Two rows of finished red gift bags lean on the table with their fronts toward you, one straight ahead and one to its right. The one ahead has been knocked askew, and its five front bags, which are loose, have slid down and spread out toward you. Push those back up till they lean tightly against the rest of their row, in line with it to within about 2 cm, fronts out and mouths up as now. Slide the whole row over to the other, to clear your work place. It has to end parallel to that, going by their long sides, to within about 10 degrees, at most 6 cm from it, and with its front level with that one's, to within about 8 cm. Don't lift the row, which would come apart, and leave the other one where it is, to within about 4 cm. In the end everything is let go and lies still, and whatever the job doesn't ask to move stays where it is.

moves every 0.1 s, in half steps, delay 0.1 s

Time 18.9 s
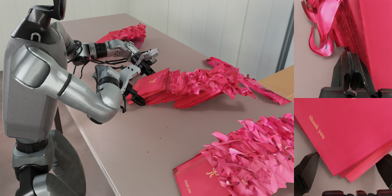C531 R490629462553570548564505423082e475594396 L514626489572553454448497415000e437598492

R501480519510496497500 L494500453486516500500
R501480519509496499500e496502505 L493498456487516499500
R501480519509496499500 L493500456486516500500
R501482519509496499500 L493498456487516499500
R501480519510496497500 L493498456487516502500
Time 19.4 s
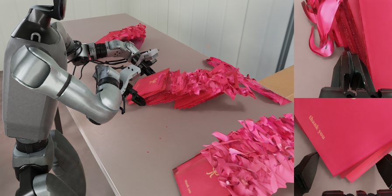C531 R490629462553570548564505423082e475595396 L514626488572552454448497415000e437598492

R501480519510498497500 L493498459487516502500
R501480519510498497500 L493500456487516502500
R501480519509496499500 L493500456486516500500
R501480519510496500500 L493500456487516502500
R500482510510494500500 L489500444486514500500
R500480500510492500500 L486500432486512500500
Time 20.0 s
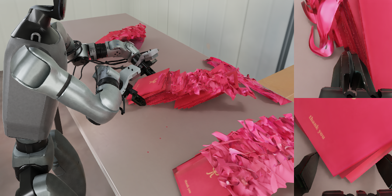C531 R491629461553570548564505423082e475595395 L514626488572552454448498415000e437598492

R501480480510486500500 L480498413483508500500
R499482464510482500500 L478496400481504501500
R492480461511476502500 L478494393481504501500
R487482465511474502500 L478492393483504500500
R487482465511474502500 L480490392484504499500
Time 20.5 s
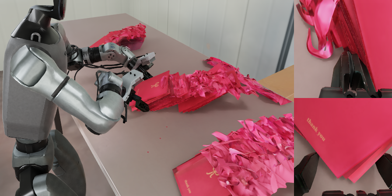C531 R493629450550569552569504428082e476593383 L511626479576550459454497411000e432603489

R487482468512474504500 L480490392484504499500
R487480468512474504500 L481488391483508497500
R486480470512472504500 L481488391485510496500
R488480472512472504500 L483486390485510496500
R489480474512472504500e478480445 L483484390485510496500
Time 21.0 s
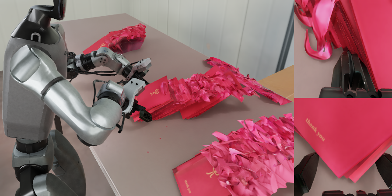C531 R494629434542570558578504438082e474587366 L508626466580549466463495407000e429609482

R489480474515472504500e475480447 L483484390485512496500
R488480476515470504500 L483484390487514495500
R491480474514470502500 L483486387487516495500
R492482479514472502500 L484484388487516495500
R492482479515472504500 L484484388487518495500
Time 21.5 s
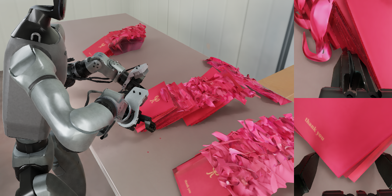C531 R496629422534570563586504448082e470581355 L507626455582547469467496406000e429612475

R495482479515472504500 L485482386487518495500
R495484476515472504500 L485482383485520493500
R497486475514472502500 L485480383484522494500
R499486474514470502500 L484478381484524494500
R499488474512470504500 L486476380484524494500
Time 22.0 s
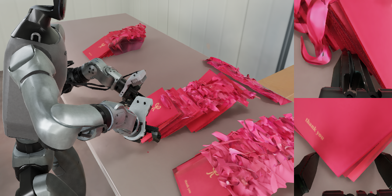C531 R499629410525570567592506460082e464574348 L506626443584546471469497405000e429615468

R499490474512472504500 L487474382484526492500
R498492472512472504500 L490474382484526492500
R498492472512470504500 L491474384484526492500
R498496470511470505500 L493470383484526492500
R495496479508474504500 L490470392484526492500
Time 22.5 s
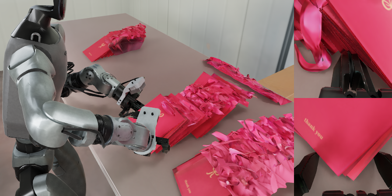C531 R503629398516569571596506473082e462571347 L506626431583545468466498406000e431616462

R490496490508478504500 L490470404484526492500
R491498491505488504500e496514501 L491478433488520494500
R497500485500496503500e493510497 L493486456492514496500
R501500484498500501500 L483490476493516497500
R503502483495502503500 L476492487496518498500
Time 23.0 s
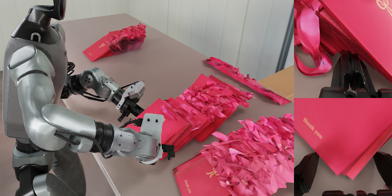C531 R505629392512569572598505479082e462573347 L505626425583544465462498408000e432616460

R504502482 L477492495496516498500
R504502485 L479490498497514500500
R504502488 L481488501497514500500
R504502488497506500500 L482488503497514500500
R504502488497506500500 L483490500497512500500
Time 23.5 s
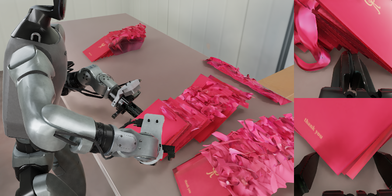C531 R504629391510569572598506480082e462573347 L501625426578543455451497413000e430615465

R504502488496506501500 L484490499497510500500
R505502487497504502500 L486490500497510500500
R504502488 L486492500498510501500
R503500490 L486492500498510501500
R503500493 L490494497497508500500
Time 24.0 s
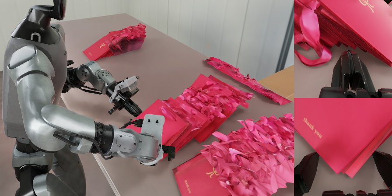C531 R505629391511569571598506479082e461573347 L498624427575543449445497417000e429615469

R501500494 L495496496
R500500497 L498496494
L498498494
L498498494
L498498494
L498500497
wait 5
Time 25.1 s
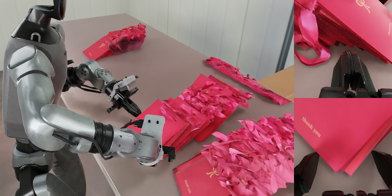C531 R505629390511570571597507478082e461573346 L498623427574542447443496418000e428614469

L484486487500494500500
L467472474500488500500
L478476472501488502500
L499490478504494499500
L513502484
L514506482
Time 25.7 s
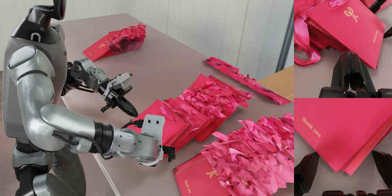C531 R505629390511570571597507478082e461573346 L495619422576541451447495415000e428616464

L513506484
L511506487
L508506494
L504506499
L497504510
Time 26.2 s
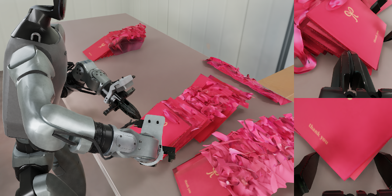C531 R505629390511570571597507478082e461573346 L497619419576542451448496415000e430616462

L490504517
L488502518
L492498516
L493498515
L492502516
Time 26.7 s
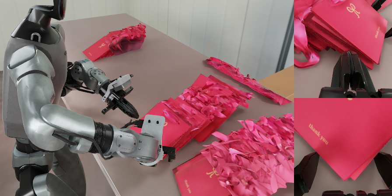C531 R505629390511570571597507478082e461573346 L494619422576542451448497415000e428616464

L492500516
L492498516
L494498512e497496520
L497498507e502496516
hold
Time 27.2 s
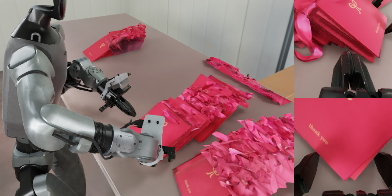C531 R505629390511570571597507478082e461573346 L492620425576543451447497415000e426615466

L503496500
L504498502
L504498502
hold
hold
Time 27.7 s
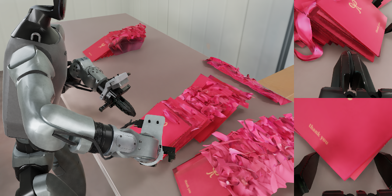C531 R505629390511570571597507478082e461573346 L493620424576543451447497415000e427615468

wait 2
R491502491 L513502518500514500540
R482502486 L524502537500528500540
R467500477 L516486550500532503540
R454500474 L503466549497530502540
R447490474 L495456552496528501536
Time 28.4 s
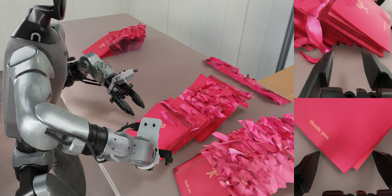C531 R501629385513570570597505477082e458569345 L495618431567543439434497425058e430610478

R446480479 L496458560497528500522
R457456484 L502460565497524500507
R472438495505496497500 L508466563497520500500
R487438506508496494500 L509474550497514500500
R495444511508496494500 L509478533499508498500
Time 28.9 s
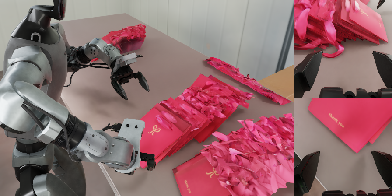C531 R492623378511573568597507476082e452558343 L495611443553543427421495439079e431603489

R500452510508498497500 L505482521
R501454509505498497500 L504484517
R501462512508498497500 L504488517500500500500
R501468509505496497500 L505490514e502484513
R501472509505498497500 L505492514
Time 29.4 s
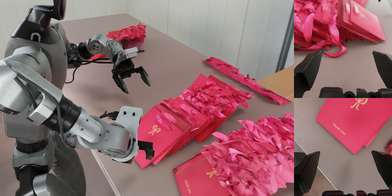C531 R491616378512572569597507476082e451551344 L495608445552542425419495441079e431601491

R502474506 L505492511500500500500
R501476509505498497500 L504494509
R500480507506498498500 L505494511502500499500
R502480506 L503494510
R502482506 L505494511
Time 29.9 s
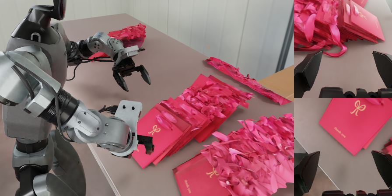C531 R491612378512571569597507476082e451548345 L495608446551542425419495442079e432599492

R501488504 L505494511
R502492506 L504494509
R502492506 L504496509
R502494506 L504496509
R502494506 L504496509
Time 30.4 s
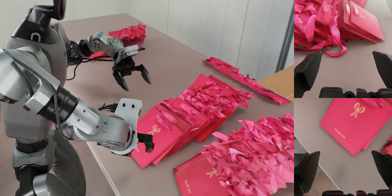C531 R491611378512571570597507476082e450548346 L495607446551542425418495442079e432598493

R501496504 L503498508
L502498503
hold
hold
hold
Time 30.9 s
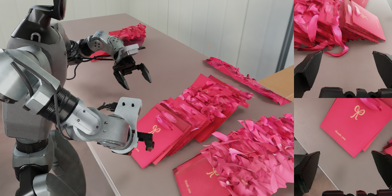C531 R491610379512570571597507477082e450548346 L496607447551542425419496442079e432598493

hold
hold
hold
hold
hold
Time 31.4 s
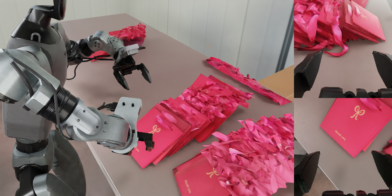C531 R491610379512570571597507477082e450547346 L496607447551542425419496442079e432598493

hold
hold
hold
hold
hold
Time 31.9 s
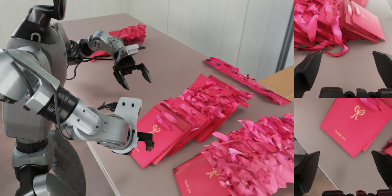C531 R491610379512570571597507477082e450547346 L496607447551542425419496442079e432598493

hold
hold
hold
hold
hold
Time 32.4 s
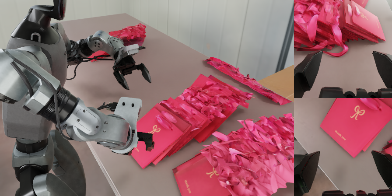C531 R491610379512570571597507477082e450547346 L496607447551542425419496442079e432598493

done
